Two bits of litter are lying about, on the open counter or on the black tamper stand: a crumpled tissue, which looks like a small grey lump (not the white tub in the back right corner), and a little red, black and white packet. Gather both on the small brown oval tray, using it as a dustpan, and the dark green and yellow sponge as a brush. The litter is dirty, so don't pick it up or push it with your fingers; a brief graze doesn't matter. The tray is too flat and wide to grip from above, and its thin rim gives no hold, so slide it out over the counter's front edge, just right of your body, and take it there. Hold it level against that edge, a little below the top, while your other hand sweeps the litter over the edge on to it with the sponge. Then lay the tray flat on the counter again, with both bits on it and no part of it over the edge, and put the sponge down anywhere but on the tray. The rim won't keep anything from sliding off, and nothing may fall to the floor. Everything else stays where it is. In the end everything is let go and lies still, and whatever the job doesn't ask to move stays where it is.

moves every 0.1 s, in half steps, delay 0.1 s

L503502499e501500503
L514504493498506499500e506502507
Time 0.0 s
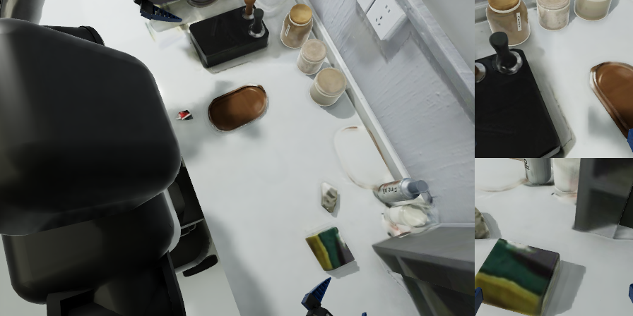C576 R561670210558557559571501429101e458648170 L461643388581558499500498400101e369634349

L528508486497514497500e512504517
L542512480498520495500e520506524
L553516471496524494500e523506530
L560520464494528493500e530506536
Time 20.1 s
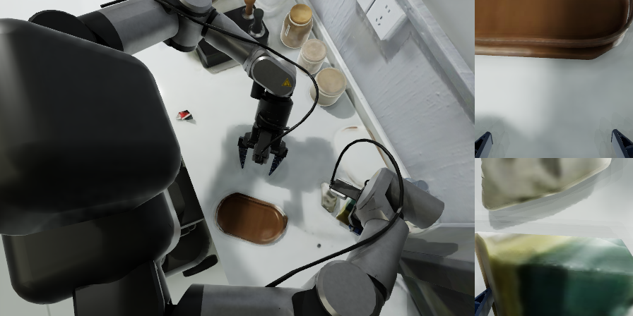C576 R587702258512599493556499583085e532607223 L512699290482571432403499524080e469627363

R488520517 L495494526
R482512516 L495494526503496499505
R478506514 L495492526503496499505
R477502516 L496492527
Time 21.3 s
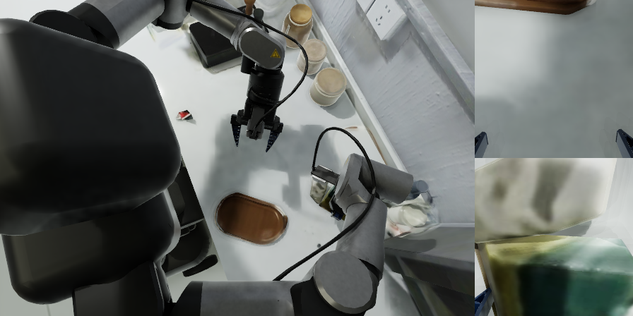C576 R576705268512599493556499583085e531607225 L508695307488574434402499518087e460621373

R476500520 L496494527502496501500
R476500518 L495492526
R476500518 L493492525503496499500
R476500518 L495492526
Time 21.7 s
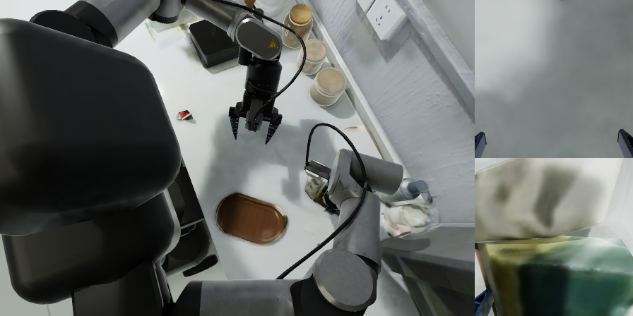C576 R571705271512599493556499583085e531606226 L507693312489575435401499515088e457619376

R476500518 L496492527501496498500
R476500518 L495492526502496501500
R476502518 L492492527
R476502518 L495492526503496499505
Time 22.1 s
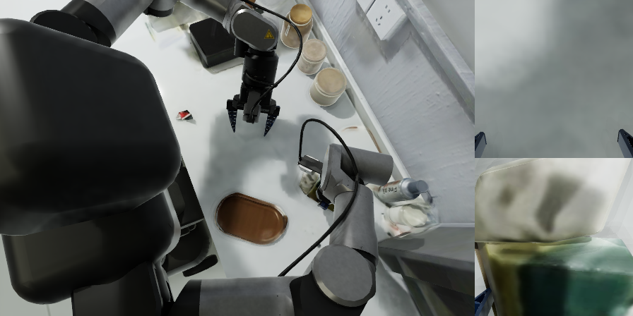C576 R567705275512599493556499583085e531606228 L506692318491577436401499513088e454617379

R475500517 L496492527503494499505e485478513
R475500517 L495494526
R476500518e498510508 L496494529503498499500
R477500516e498510510 L496492529
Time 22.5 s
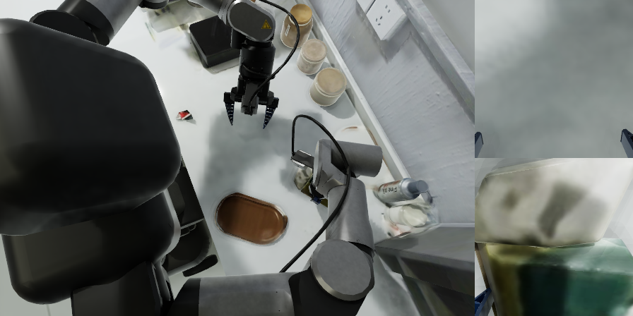C576 R563705278512599493556499583085e531606229 L505690323493578437401499511093e451614381

R472504518 L495492526502496501500
R475504517 L495492526
R476502518 L493492525501496498500
R484500510 L497496516
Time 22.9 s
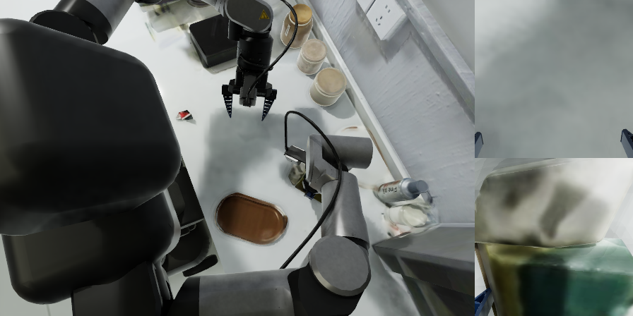C576 R558705282512599493556499583085e531606231 L504689329494579438400499509093e449612382

R485500509 L499496513500498500505
R484500510 L499494517502498501505
R483500512 L498494519
R487500509 L500494515501496498500
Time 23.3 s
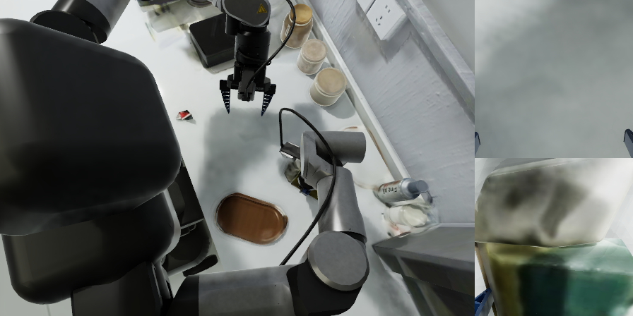C576 R555705284512599493556499583085e530606232 L503688332495579439400499508097e447611383

R487500509 L498494514
R487500509 L498496514e494484504
R488500508 L499496513500498500500e498484504
R489502506 L500498513
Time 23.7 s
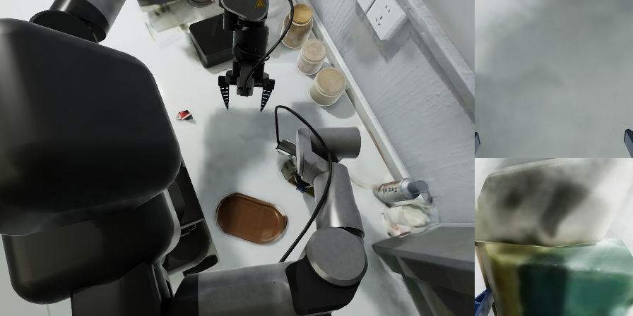C576 R553705286512599493556499583085e530606234 L503687335496579439400500506097e446609384

R490502507 L499498511
R490500507 L498496510503498499500
R491500505 L498496510
R491500505 L498498508
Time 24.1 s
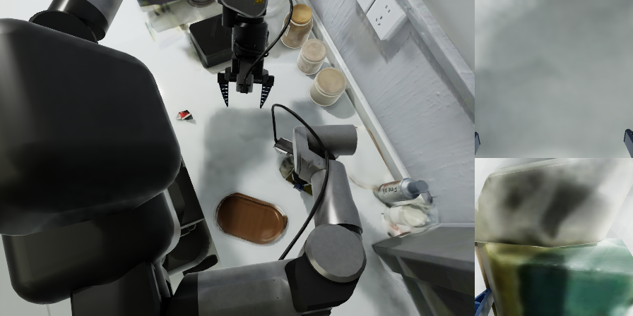C576 R551705287512599493556499583085e530606235 L502687337497580440400500505097e445607385

R491500505e499492513 L500498509
R494500504e499492513 L499498506
R496500505 L499498506
R493500506 L499498506
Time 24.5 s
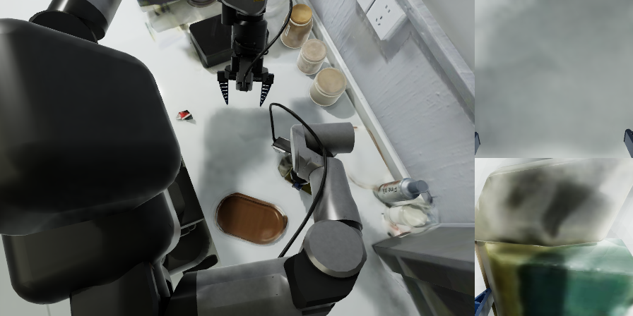C576 R550705288512599493556499583085e530605236 L502687338497580441400500505097e444607385

R491500505 L498498508500498500500
R491500505 L498496508
R491502505 L499496506
R491502505 L499498506500498500500
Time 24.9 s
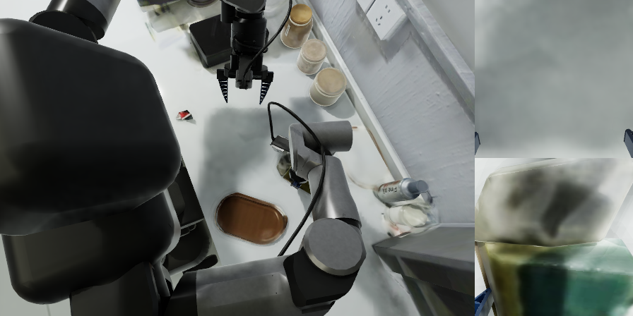C576 R549705289512599493556499583085e530605236 L502686340497580441400500505097e444606385

R491500505 L498498508e497486503
R491500505 L498498508e497486501
R494500504 L501498507
hold
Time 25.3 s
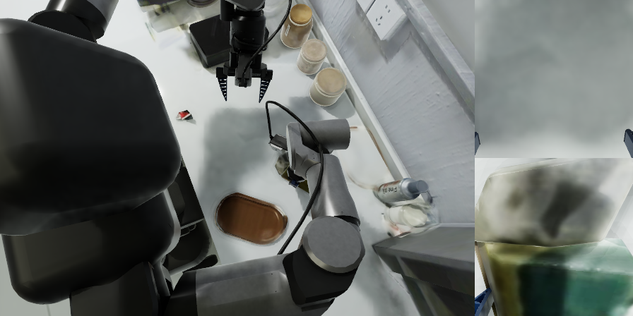C576 R548705289512599493556499583085e529605237 L501686341497580441400500504097e444605385

hold
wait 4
R492500507498498499490
R484502515498494499490
R486502522500482500490
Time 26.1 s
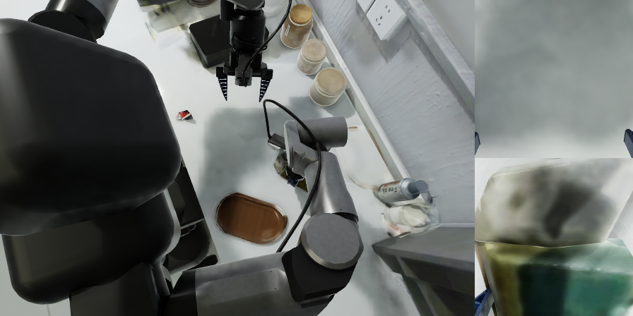C576 R547705291512599492555500584085e529605239 L502686341498580441400500504097e444605385

R489500524500474500490
R488500525500472500490
R488500525500470500490
R488502525500470500490
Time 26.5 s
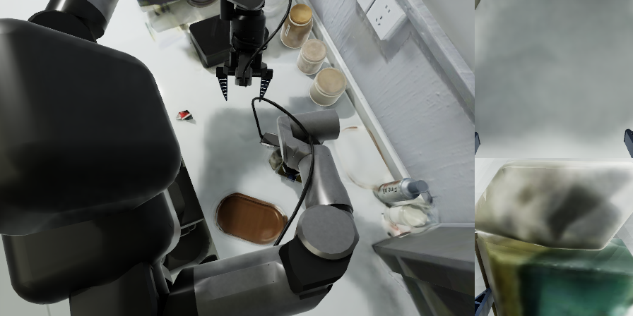C576 R544705295513599494538500593085e528606241 L502686341498580441400500504097e444605385

R488502525500472500490
R487500525500472500490
R486500522500470500490
R484500521502470501490
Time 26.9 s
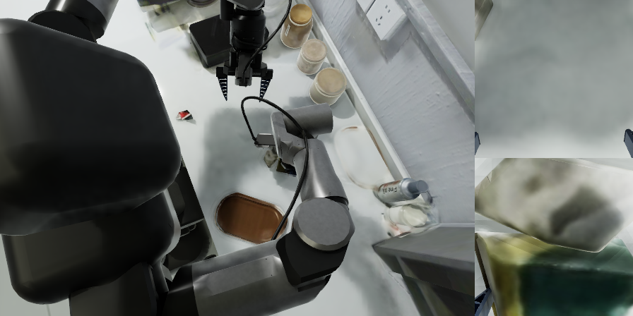C576 R542705300514599497517501599085e527606244 L502686341498580441400500504097e444605385

R481500522502470501490
R480500520500470500490
R477500520500470500490
R476502518500470500490
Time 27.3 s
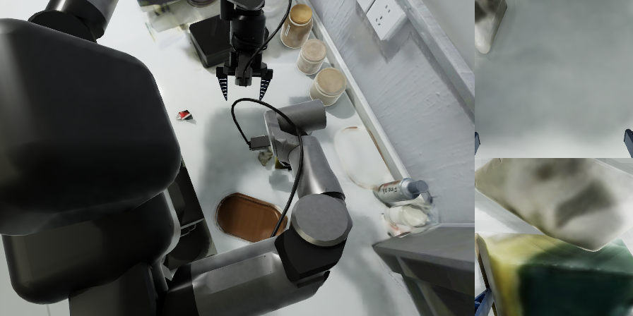C576 R538705304514599500494500600085e527606245 L502686341498580441400500504097e444605385

R477502516500470500490e498510499
R475500515500470500490e499510497
R470502513501470503490
R471504511501470503490
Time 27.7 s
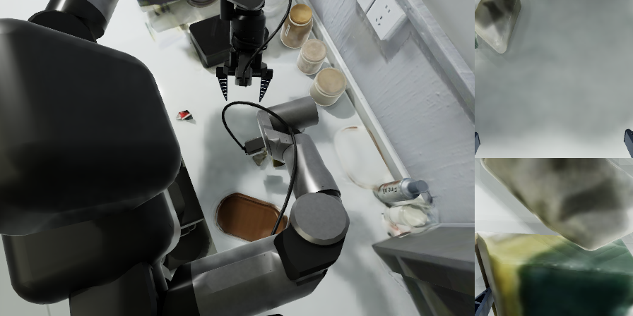C576 R534705308514599504472501596085e526607246 L502686341498580441400500504097e444605385

R471504511500470500490
R472502509500470500490
R470502508499470502490
R473500505500470500490
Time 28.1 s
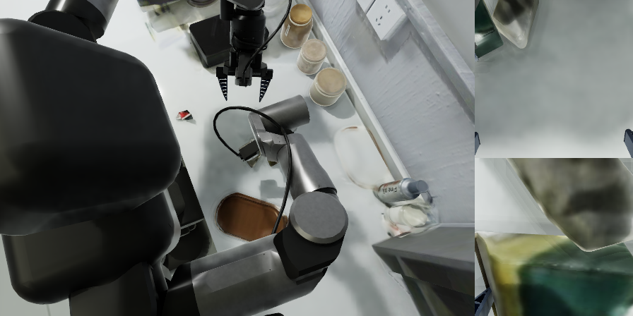C576 R528705310513599506451501587085e526607246 L502686341498580441400500504097e444605385

R472500505502470501490
R471500502502470501490
R474500499500472500490
R474500499500470500490
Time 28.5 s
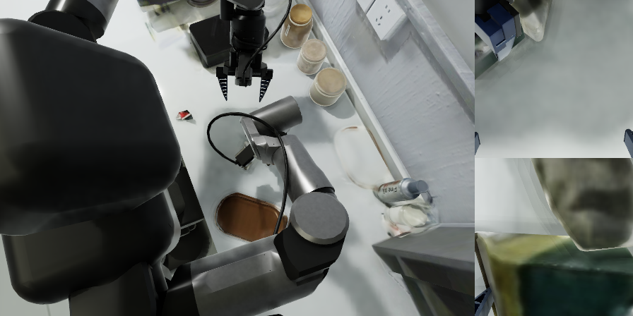C576 R522705311510599509433500574085e526606246 L502686341498580441400500504097e444605385

R474500499500470500490e502508492
R473500496500470500490e502510490
R469502495499472502490
R471502491499472502490
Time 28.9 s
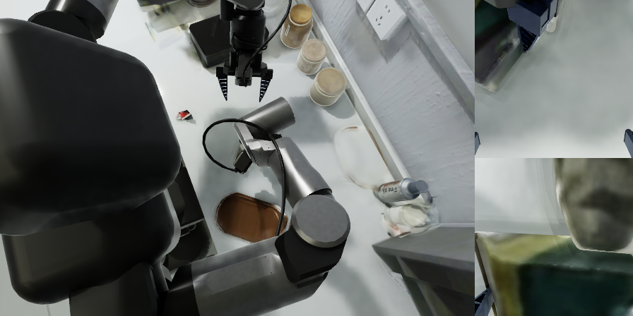C576 R517705311509599511418501557085e527607245 L502686341498580441400500504097e444605385

R473502492502470501490
R475502488500470500490
R475502487499472502490
R479500484500480500490
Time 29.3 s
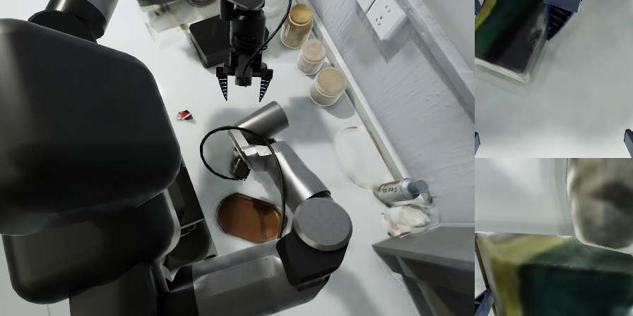C576 R511705309506599513407501537085e527606244 L502686341498580441400500504097e444605385

R483500479500488500490
R491502487500492500490
R498504495
R499504497500500500517
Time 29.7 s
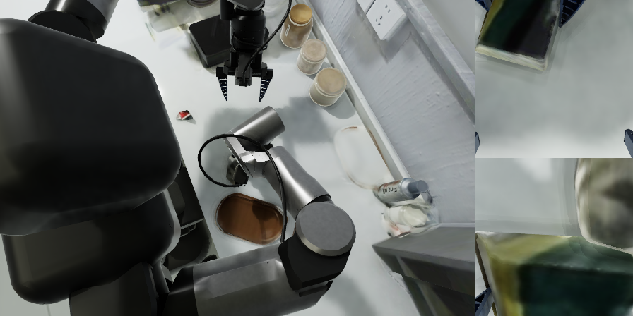C576 R509705306505599513404501529085e528606242 L502686341498580441400500504097e444605385

R498502499499500502517
R498502499499500502513
hold
hold
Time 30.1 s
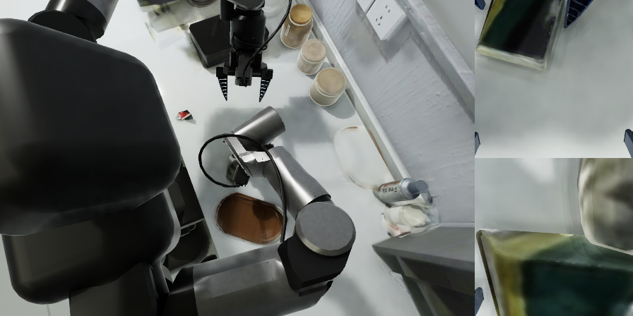C576 R509705306505599513404501529100e528605242 L502686341498580441400500504097e444605385

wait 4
R498488499
R498478499
R502470501e505490489
R504468502e505490489
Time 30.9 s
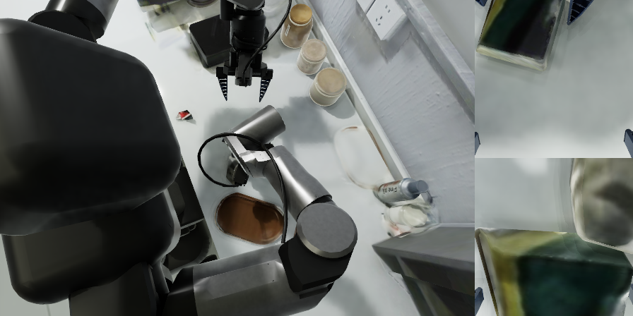C576 R508703306504599513404500529100e528604241 L502686341498580441400500504097e444605385

R502470501
R503472499
R505470498501504498500
R504470495501510498500
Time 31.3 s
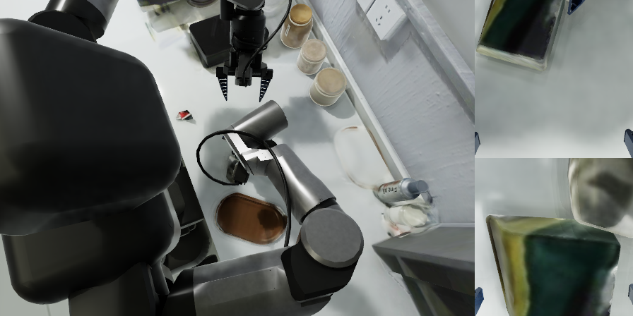C576 R508697306504599513405500530100e529602240 L502686341498580441400500504097e444605385

R507472490501518498500
R508472488501522498500
R508474486500524500500
R508474486500526500500
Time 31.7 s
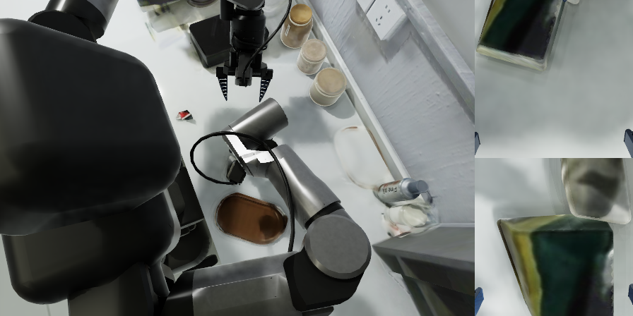C576 R509692304506599512410500544100e529599238 L502686341498580441400500504097e444605385

R509474484501526498500
R509474484501526498500
R509476484501526498500
R508476486501526498500
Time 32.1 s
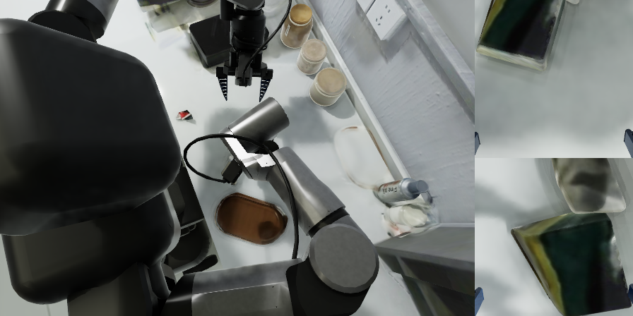C576 R510688301508599511421500562100e530596236 L502686341498580441400500504097e444605385

R506484492500514500500
R503492497
R503496499
hold
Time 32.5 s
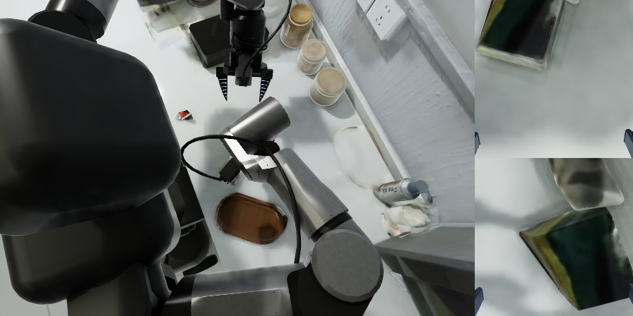C576 R511685299509599510427500568100e530595234 L502686341498580441400500504097e444605385

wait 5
R496502498e500500500
R482508496500502509500e501504494
R464514492502506519500e505510485
R447522487505510528500e505518474
R431524484505514537500e507524466
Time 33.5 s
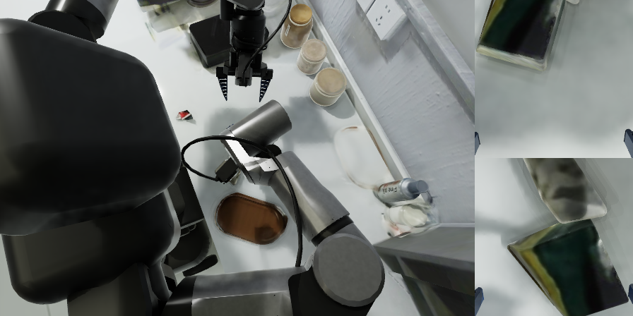C576 R506686299500599512429492570100e531596232 L502686341498580441400500504097e444605385

R417520484506518545500e507528461
R409510487508524550500e506530454
R406500490508530554500e504532447
R409488498509536557500e500534443
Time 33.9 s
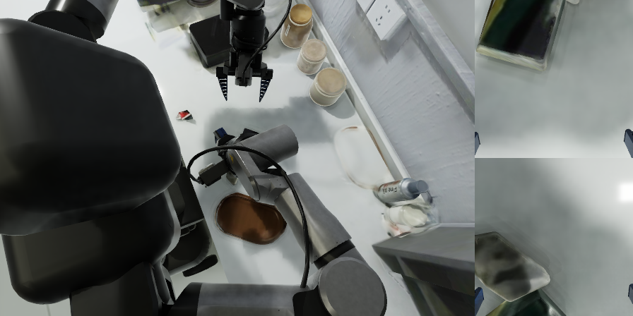C576 R488688297470593520448466578100e532601224 L502686341498580441400500504097e444605385

R416476506510542560500e498536437
R432466515510548560500e493536433
R453460520510554560500e490534431
R478456525508560559500e484530429
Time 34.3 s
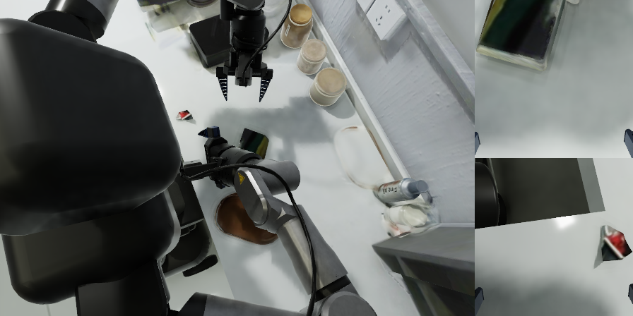C576 R472681300443571543495445584100e531607211 L502686341498580441400500504097e444605385

R504462524505564557500e480528429
R530470520502568554500e477524430
R556484512497572549500e472520430
R574500501493574545500e471516434
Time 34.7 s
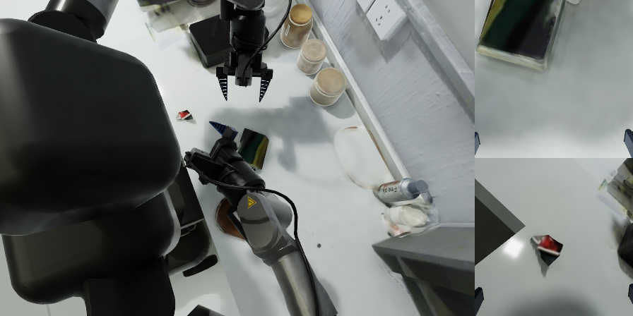C576 R475672307449545573555452568100e527612197 L502686341498580441400500504097e444605385

R588518485490574542500e467510437
R592534467486570535500e467506441
R591548449483568532500e467504443
R592560432479570532500e465500447
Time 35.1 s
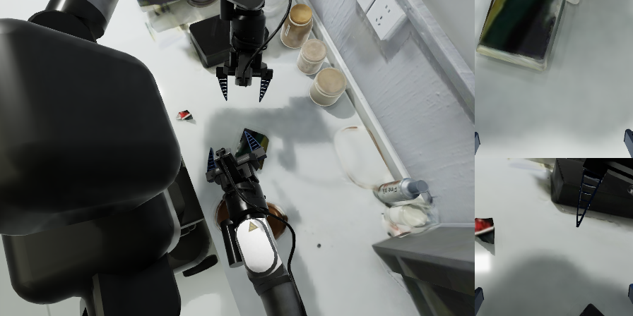C576 R494675304481540589592477530100e521614185 L502686341498580441400500504097e444605385

R579568419477562527500e467496452
R561566416476552520500e472494461
R548562414477546516500e474492466
R535552419480538515500e478492472
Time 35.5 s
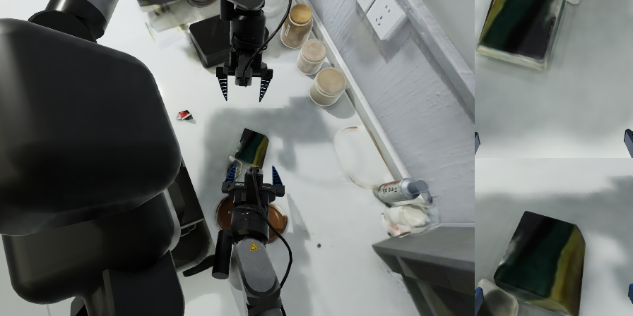C576 R511687288512554584599495490100e515613176 L502686341498580441400500504097e444605385

R523544429483530512500e481492478
R515532448488522508500e487496485
R504522467491512505500e491498491
R499510484495504502500e495500496
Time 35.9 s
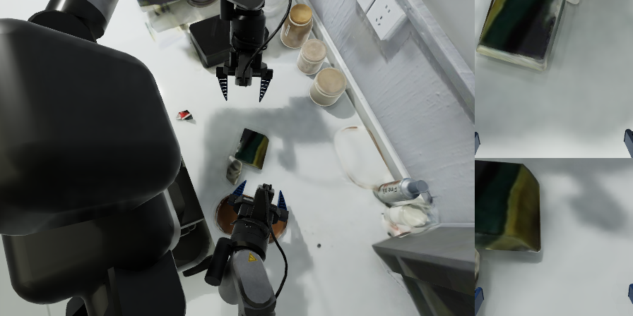C576 R516695276523563574596500470100e512611172 L502686341498580441400500504097e444605385

R498504495
hold
hold
hold
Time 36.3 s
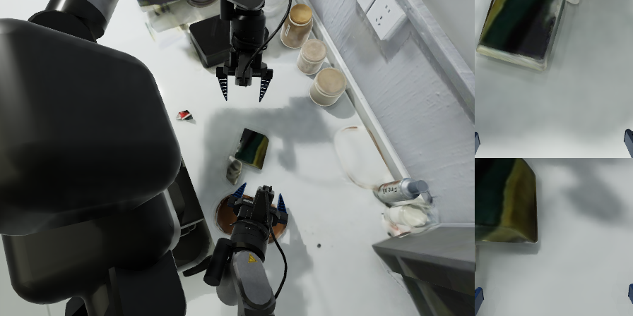C576 R516696275524564573595500470100e511611171 L502686341498580441400500504097e444605385

L505500489500502500500
L512502479497506501500
R500508500502500501495 L514502474496510500500
R500514500502500501495 L513502475493510501500
R501518498500500500492 L513502475493510501500
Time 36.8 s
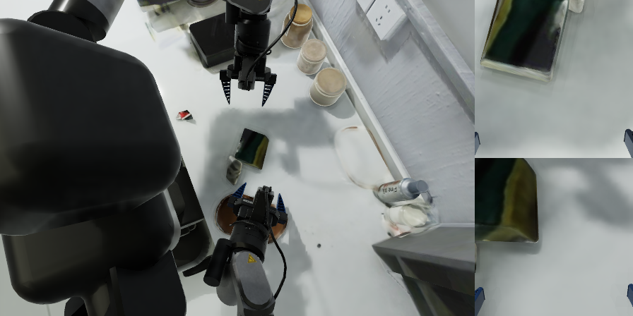C576 R516697275523564573595500469098e511612171 L504686338495579439400500508097e448607384

R501516498500500500494 L513502475495508502500
R501516498500500500491 L513500475496508500500
R501516498498500499494 L513500475496510500500
R500510500 L509500484496506500500e523496488
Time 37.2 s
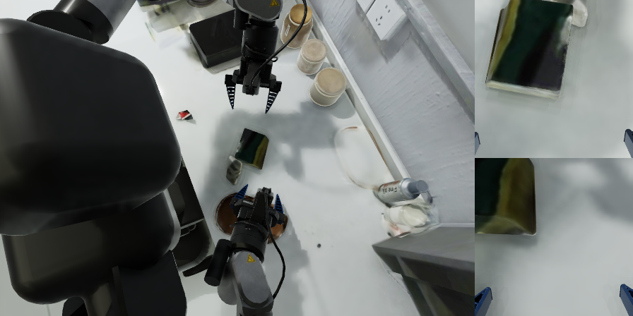C576 R516700274524564573595500469087e511614171 L507687333490577437401500515097e453609381

R501510498500500500493 L509500484496504500500e523494488
R501514498500500500493 L508502488497506501500
R499514497 L507500484497506501500
R500510500 L507502485497506501500
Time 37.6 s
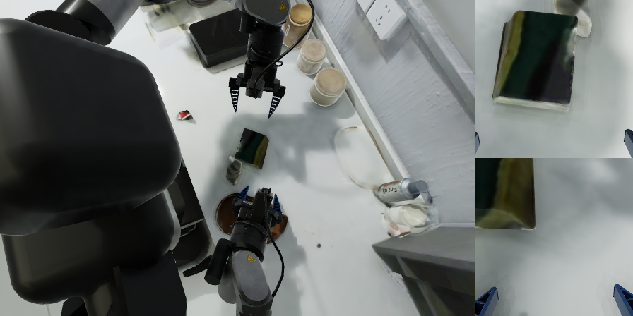C576 R516702274524564573595500469080e510616172 L509687330488575435402500518097e457609378

R500510500 L507502485497506501500
R500510500 L507500485497506501500
R500508500 L506500487
R503506499 L505500489497504501500e518492489
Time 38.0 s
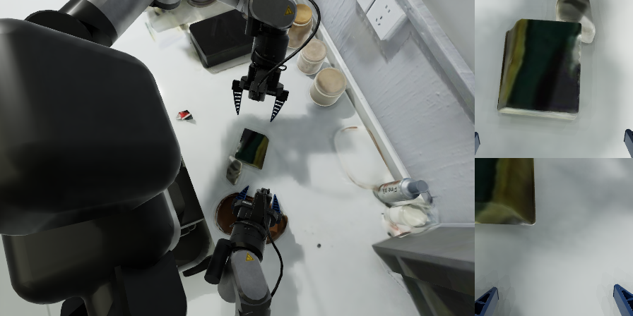C576 R516704274524564573595500469080e510617172 L510687328485574434402500522097e461611376

R502506501 L503500488e519490487
R500506500 L506502492499504502500
L504502491
R501504498 L502502492
